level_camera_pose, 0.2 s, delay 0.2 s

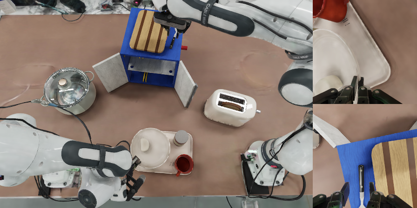R 72 671 586, 0 100 0, -95 0 32, 36. L -96 945 47, 35 86 36, -54 50 -68, 4. Camera 1036, 0 94 35, 100 0 0
R518668396500600500405500532036 L476736262535586536446550432004

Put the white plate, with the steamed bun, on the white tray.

L480745258535588533444547432000
